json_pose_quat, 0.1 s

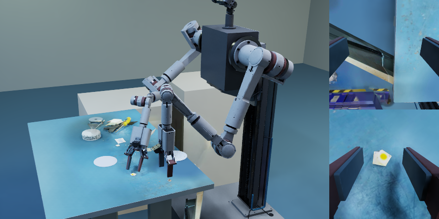R 545 166 30, 38 44 -81, 76 -65 0, 46. L 478 408 127, 2 0 -100, 3 -100 0, 78. Camera 945 1676 883, -32 -88 -34, -94 34 0
{"right": {"position": [0.545, 0.166, 0.030], "rotation": [0.127, -0.864, -0.401, -0.277], "gripper": 0.046}, "left": {"position": [0.478, 0.408, 0.127], "rotation": [0.002, 1.000, 0.014, 0.008], "gripper": 0.078}}

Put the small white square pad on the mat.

{"right": {"position": [0.546, 0.168, 0.039], "rotation": [0.129, -0.862, -0.401, -0.281], "gripper": 0.048}, "left": {"rotation": [0.003, 1.000, 0.014, 0.008]}}
